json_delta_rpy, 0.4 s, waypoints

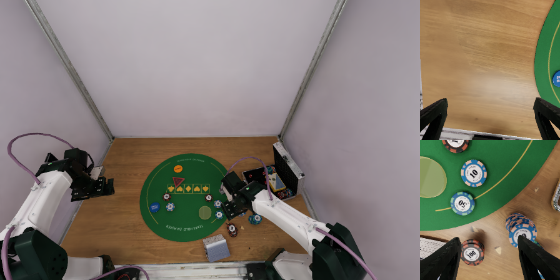R 219 -167 90, 20 10 -98, 46 -89 1, 57. L 267 384 159, 16 3 -99, 17 -99 0, 88. Camera -64 -50 817, 69 -3 -72, -3 -100 1

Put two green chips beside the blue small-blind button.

{"right": {"position": {"x": -21.5, "y": -111.0, "z": -1.2}, "rotation": {"roll": 0.9, "pitch": -1.1, "yaw": -10.6}, "grip": 0.65}}
